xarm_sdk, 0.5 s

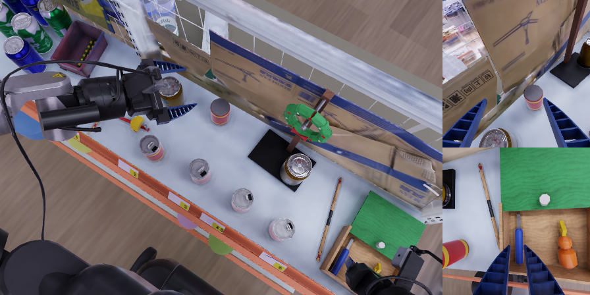R 321 -275 68, 36 23 -90, -6 -96 -26, 20. L 455 258 169, 73 -54 -41, -65 -74 -19, 84. Camera 201 4 843, 25 15 -96, 52 -85 0
right.set_servo_cartesian([320.8, -275.4, 67.5, -163.7, -19.7, -9.0])
right.set_gripper_position(169)
left.set_servo_cartesian([455.2, 257.7, 169.3, -155.6, -63.1, -63.4])
left.set_gripper_position(696)

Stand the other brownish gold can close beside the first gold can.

right.set_servo_cartesian([320.7, -275.4, 67.5, -163.7, -19.7, -9.0])
right.set_gripper_position(163)
left.set_servo_cartesian([459.4, 122.0, 108.7, -177.5, -59.9, -43.9])
left.set_gripper_position(706)
